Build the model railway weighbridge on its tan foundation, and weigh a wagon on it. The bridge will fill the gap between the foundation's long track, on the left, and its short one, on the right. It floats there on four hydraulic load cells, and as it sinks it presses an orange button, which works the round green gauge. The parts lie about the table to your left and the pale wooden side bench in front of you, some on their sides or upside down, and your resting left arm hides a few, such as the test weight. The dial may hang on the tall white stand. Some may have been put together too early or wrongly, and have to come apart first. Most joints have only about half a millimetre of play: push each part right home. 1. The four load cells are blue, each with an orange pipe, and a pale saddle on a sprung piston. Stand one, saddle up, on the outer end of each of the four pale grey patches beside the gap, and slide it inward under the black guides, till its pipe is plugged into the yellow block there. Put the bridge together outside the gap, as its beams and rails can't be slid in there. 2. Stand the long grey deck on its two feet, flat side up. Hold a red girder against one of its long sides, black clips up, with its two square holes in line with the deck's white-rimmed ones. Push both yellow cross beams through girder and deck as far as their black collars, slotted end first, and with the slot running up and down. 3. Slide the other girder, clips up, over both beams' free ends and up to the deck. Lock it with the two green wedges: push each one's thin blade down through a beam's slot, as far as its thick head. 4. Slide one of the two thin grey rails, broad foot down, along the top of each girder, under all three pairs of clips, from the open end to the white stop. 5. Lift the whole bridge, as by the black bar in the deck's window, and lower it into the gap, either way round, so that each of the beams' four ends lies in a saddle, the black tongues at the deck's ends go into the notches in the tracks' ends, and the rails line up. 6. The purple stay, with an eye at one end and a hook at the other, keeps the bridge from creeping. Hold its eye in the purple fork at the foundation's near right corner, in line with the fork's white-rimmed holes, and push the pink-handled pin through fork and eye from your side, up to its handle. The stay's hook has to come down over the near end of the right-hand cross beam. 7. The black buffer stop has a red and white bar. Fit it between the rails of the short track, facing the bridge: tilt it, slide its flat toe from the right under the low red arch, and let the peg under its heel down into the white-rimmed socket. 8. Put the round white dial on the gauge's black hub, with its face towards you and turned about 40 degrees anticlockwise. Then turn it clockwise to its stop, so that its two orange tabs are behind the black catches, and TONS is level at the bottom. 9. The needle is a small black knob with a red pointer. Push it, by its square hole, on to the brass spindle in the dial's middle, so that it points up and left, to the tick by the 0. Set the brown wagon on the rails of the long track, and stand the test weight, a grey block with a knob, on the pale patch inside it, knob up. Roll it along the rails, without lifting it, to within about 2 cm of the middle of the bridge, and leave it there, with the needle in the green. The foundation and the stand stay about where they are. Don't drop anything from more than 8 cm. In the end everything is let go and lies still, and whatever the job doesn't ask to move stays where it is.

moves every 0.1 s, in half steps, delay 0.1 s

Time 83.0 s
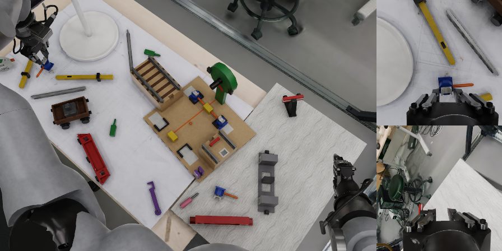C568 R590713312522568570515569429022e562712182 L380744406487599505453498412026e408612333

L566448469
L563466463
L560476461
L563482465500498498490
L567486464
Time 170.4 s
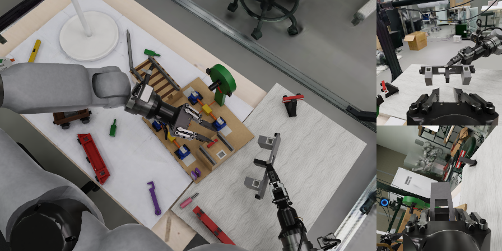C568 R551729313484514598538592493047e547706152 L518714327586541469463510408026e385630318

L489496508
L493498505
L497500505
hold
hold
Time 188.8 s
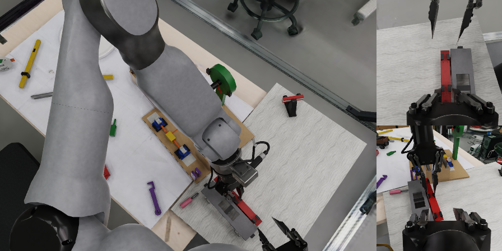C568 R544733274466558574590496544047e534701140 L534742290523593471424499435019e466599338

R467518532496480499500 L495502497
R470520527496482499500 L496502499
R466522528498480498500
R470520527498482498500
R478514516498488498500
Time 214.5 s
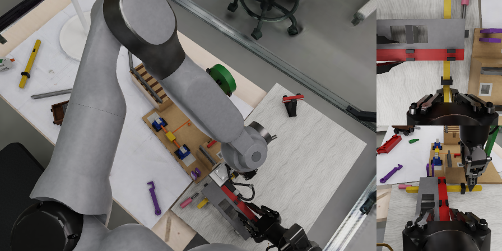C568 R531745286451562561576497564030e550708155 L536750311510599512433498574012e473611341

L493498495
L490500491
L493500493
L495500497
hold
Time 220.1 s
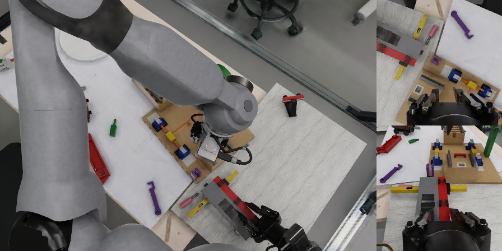C568 R531745286451562561576497564030e550708155 L504723324481598508407479530028e451586333

L346500583504408536500e480486491
L347490569502406534500e480488491
L355480553503404532500e478486492
L367474543505406530500e480488489
L386470532502412526500e480488491
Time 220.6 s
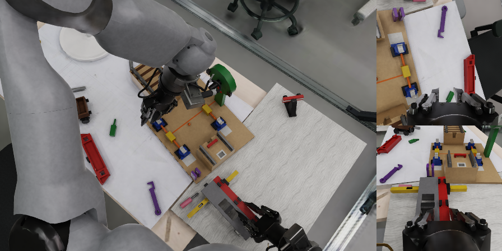C568 R531745286451562561576497564030e550708155 L466721339456587479426451454028e446583331

L403468527502418522500e482490491
L421468524503426518500e482490491
L437470523504436513500e485492492
L455474520504448511500e487492494
L466480516503462508500e491496495
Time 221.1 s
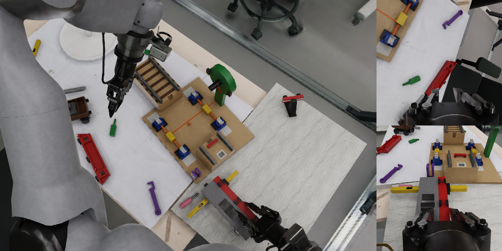C568 R531745286451562561576497564030e550708155 L446714344466580451479443420028e442581329

L480490512503478504500e493496497
L489496506502492502500e498498498
hold
hold
hold
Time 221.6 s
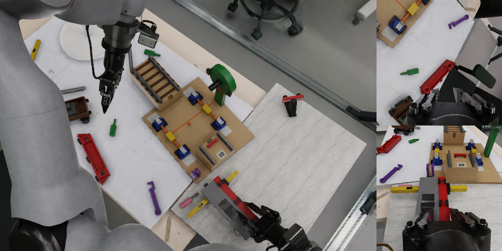C568 R531745286451562561576497564030e550708155 L442712346471580448492444418028e441580329

hold
L498502502500496500500e502502502
L496510503500488500500e499508506
L489520508502476500500e494516511
L482532513502464500500e491524516
L471540523504454501500e487530520
L459546533507446505500e483536521
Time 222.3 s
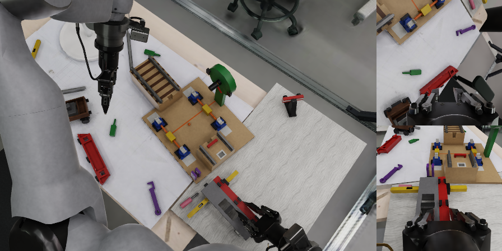C568 R531745286451562561576497564030e550708155 L441716348484581444508445417028e439583331

L445548544509442507500e481540521
L430552555514438508500e479542522
L411552562516436511500e477546520
L391548565517434515500e475548520
L374544570519436517500e473550519
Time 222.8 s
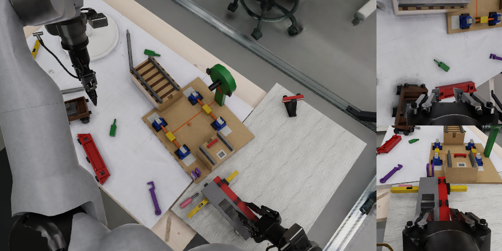C568 R531745286451562561576497564030e550708155 L426729361509587452555455429028e434594336

L356536571520440521500e470550515
L347526569520444523500e470550513
L343516565522448523500e471546509
L343504557522454523500e473542507
L348496546520460521500e474538504
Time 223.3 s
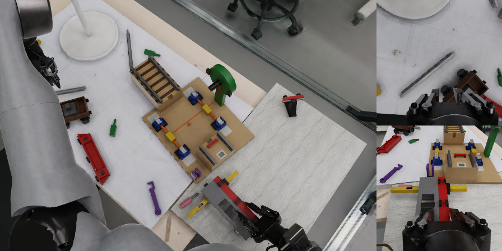C568 R531745286451562561576497564030e550708155 L390736379514596477590478462028e427605339

L363488540517468519500e476534502
L379484531516474520500e478528502
L405482526513480516500e484522501
L432486518508486511500e486518500
L455492508503490508500e490512500
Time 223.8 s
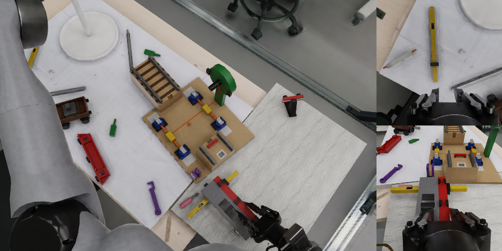C568 R531745286451562561576497564030e550708155 L361732388503600494599496484028e422612340

L480496503e496506499
L494498501
hold
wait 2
L499530504500502500500
L499560506
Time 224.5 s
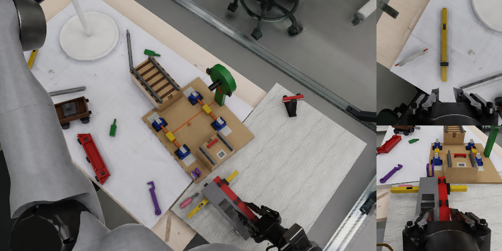C568 R531745286451562561576497564030e550708155 L357732389500600495599499487028e421614340

L501560504
L503550504
L503544506
L502538502
L502532500
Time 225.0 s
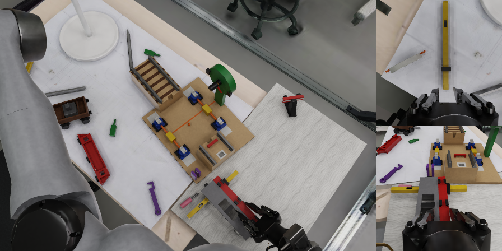C568 R531745286451562561576497564030e550708155 L357745390500600495599499486028e417623340

L502526500
L502520500
L500514502
L500512502
L500512500
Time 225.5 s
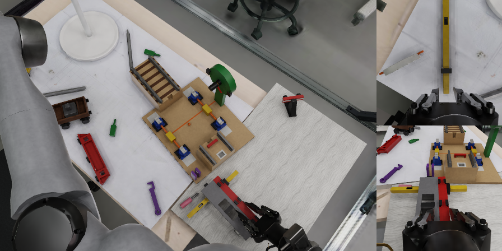C568 R531745286451562561576497564030e550708155 L357751389500600495599499486028e416627340

L500512500
L500512500
L502512500
L502508500
L502504502
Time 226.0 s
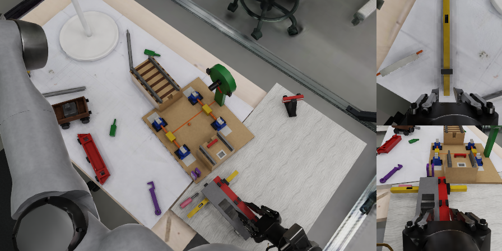C568 R531745286451562561576497564030e550708155 L357753389500600495599499486028e416629340

hold
L500502502502502500472
L500500502502500500472
L500500500500500498484
L498500498500500500490
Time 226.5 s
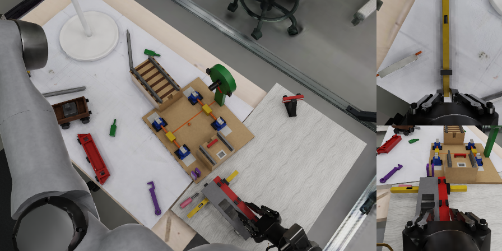C568 R531745286451562561576497564030e550708155 L357754389501600495599499486012e416629340

L498500500500500500490
L502500502500500500489
hold
hold
hold
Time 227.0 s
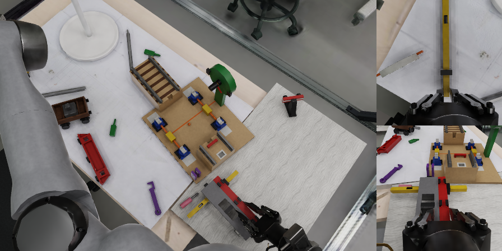C568 R531745286451562561576497564030e550708155 L357754389500600495599499486012e416628340

hold
L504468499500502500490
L508438499
L535428490497514496490
L561432477493526493490
L567448474492526491490
L561462475493524493490
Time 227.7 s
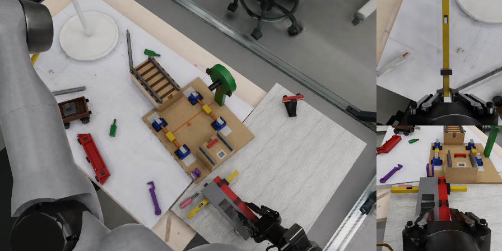C568 R531745286451562561576497564030e550708155 L366740387503600492596495473012e424616341

L554470473493522495490e552468505
L559470478493524493490e554470505
L558472474491526493490
L551476477493522495490
L555478478495522495490
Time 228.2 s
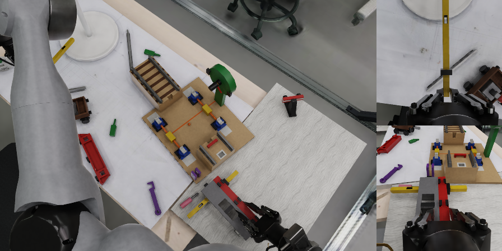C568 R531745286451562561576497564030e550708155 L382732382507599485587487453012e436607342

L561480475493526493490
L553484479493522495490
L553486479495524495490
L563488475492528491490
L555490480493522493490
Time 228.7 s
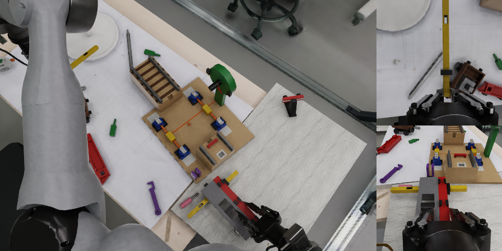C568 R531745286451562561576497564030e550708155 L396728377507597478574480435012e446601341

L554492483495524495490
L563492477495528493490
L554494483495522493490e521480490
L552496481495522493490e519482491
L563496477494528491490
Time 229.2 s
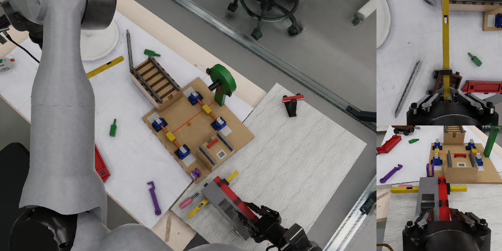C568 R531745286451562561576497564030e550708155 L411726372507595471557472422012e455596339

L552496483495524495490
L550496483495524495490
L559496476494528491490
L552498483495522493490
L550500481495522495490
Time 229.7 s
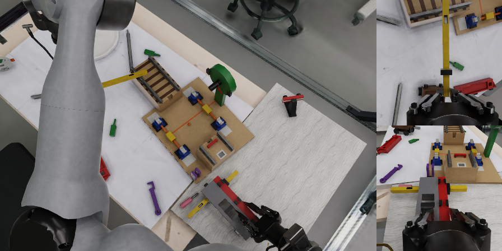C568 R531745286451562561576497564030e550708155 L425725368506594465535466413012e462593336

L559500476495530493490
L550500481495522495490e518488489
L548498484495522495490e516488489
L559498480494530491490
L550500485497524492490
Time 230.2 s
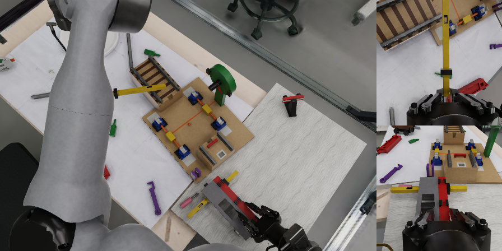C568 R531745286451562561576497564030e550708155 L438724363502592460513460409012e469591334

L548500484497522494490
L557500478497530492490
L550500483497524492490
L548500482497522494490
L557500476495530493490e514486485
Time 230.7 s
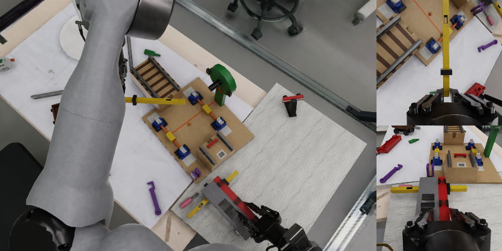C568 R531745286451562561576497564030e550708155 L451724358499591458490458410012e476589330

L548500484497524494490e500486490
L550500485499522492490
L559500480497530492490
L548500484497524494490
L546502484497524494490e493488495
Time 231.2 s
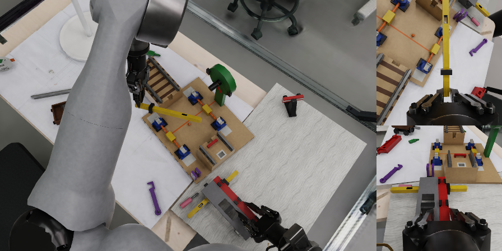C568 R531745286451562561576497564030e550708155 L465724354493590456467457416012e480586327

L555502478497530492490e487484496
L554500485498520490490
L550498483497522492490
L557500478497532492490
L546502484499524494490e482490501
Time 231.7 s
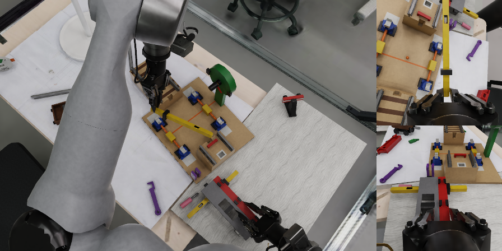C568 R531745286451562561576497564030e550708155 L477724349489589456447457427012e481584325

L544502484499522494490e469490507
L563500477496530489490
L554500483499524492490
L546500486501522494490e490498502
L555500480499530492490e485498507
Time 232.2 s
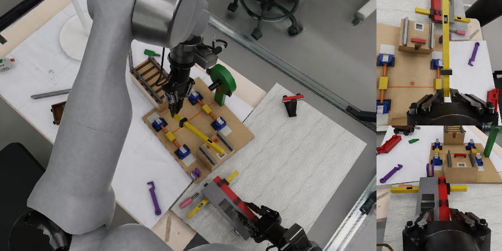C568 R531745286451562561576497564030e550708155 L489724345483590459430460441012e481583324

L554500483498522490490
L550500485501524492490
L557500480501532492490e499504504
L548500482499522494490e482506513
L550502481499520492490
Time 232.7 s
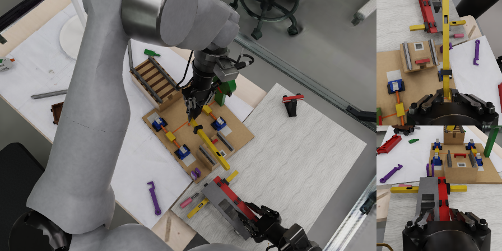C568 R531745286451562561576497564030e550708155 L502724341480591463415465460012e480582324

L558502482501530492490
L548500484501524494490e497510509
L546502486501522494490e486512515
L561502477500530490490
L549500479501524492490
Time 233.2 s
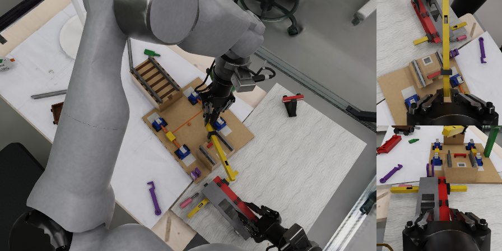C568 R531745286451562561576497564030e550708155 L514724337478592469407470480012e480584326

L548500484501522492490e498512511
L558502484503530491490e496518515
L551502479501520492490
L549500479503522491490
L558502482505530491490e509516507
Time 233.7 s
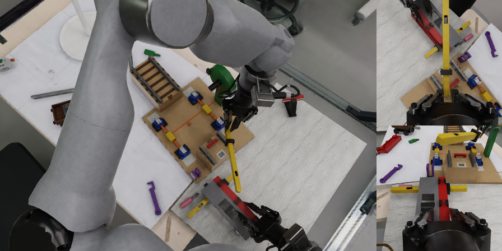C568 R531745286451562561576497564030e550708155 L527724332478594476403477500012e483587326

L547500480501522494490e497522517
L549502479501520492490
L560502484506528489490
L550500481503522491490e504518510
L546500482503522491490e497526517
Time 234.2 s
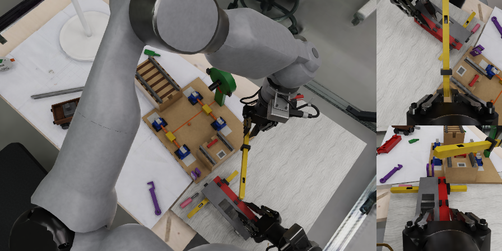C568 R531745286451562561576497564030e550708155 L540724328480597485404484522012e486590326

L562504481504528487490
L551500477503522491490
L549500479505520491490e507520507
L560500484508526488490e506528511
L549500477502520489490
